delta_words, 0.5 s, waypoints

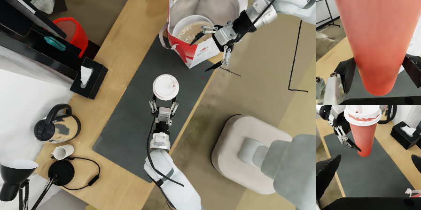R 129 605 189, -71 57 -41, -52 -4 85, 97. L 28 746 99, 11 32 94, 99 -2 -11, 63. Camera 1063, 0 100 5, 100 0 0

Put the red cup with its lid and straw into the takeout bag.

R left 2 up 10 near 18 tipnear 3 tipleft 1 open 1 L right 21 up 19 away 20 cw 4 close 41
